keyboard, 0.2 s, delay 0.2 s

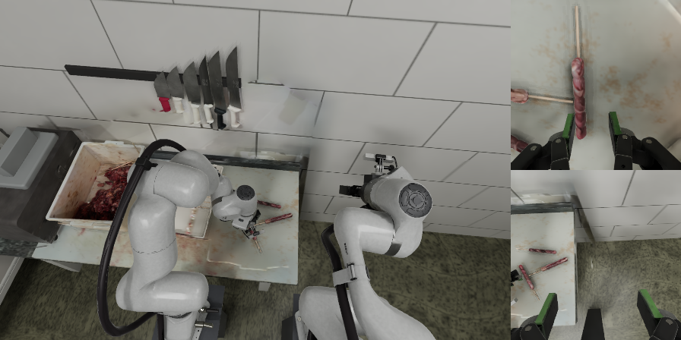R 353 799 413, 5 86 51, 100 0 -9, 91. L -21 1269 467, 0 100 0, -89 0 -45, 44. Camera 1356, 1 85 52, 100 -2 0

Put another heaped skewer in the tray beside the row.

L> d4 f5 s1 x1
